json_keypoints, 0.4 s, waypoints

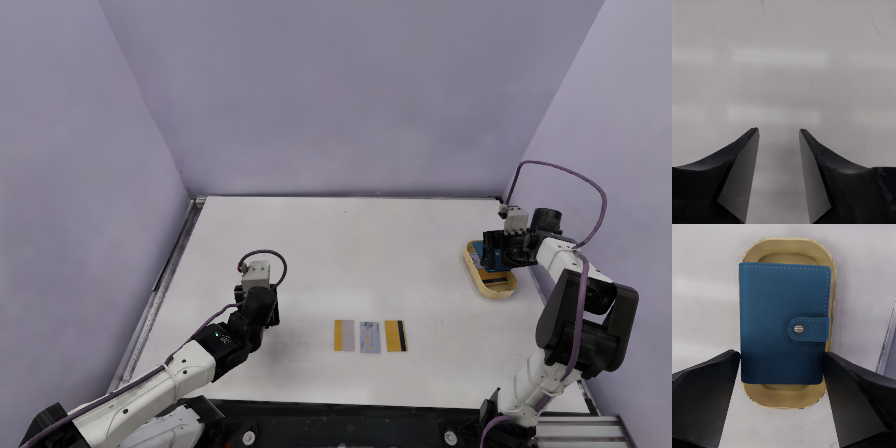R 415 -433 91, 62 9 -78, 12 -99 -2, 75. L 270 210 114, 85 7 -52, 7 -100 -2, 41. Camera -121 20 857, 66 1 -75, 0 -100 -1
{"right": {"points": [340.3, -444.5, 184.5, 409.4, -386.5, 92.3, 421.0, -480.3, 90.5]}, "left": {"points": [168.0, 201.9, 176.5, 272.0, 179.7, 113.3, 268.0, 240.2, 114.4]}}

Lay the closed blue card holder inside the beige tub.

{"right": {"points": [344.2, -444.5, 173.2, 409.8, -395.7, 76.7, 418.2, -475.3, 75.4]}, "left": {"points": [168.3, 202.3, 176.5, 272.1, 179.1, 112.8, 268.0, 241.2, 113.9]}}
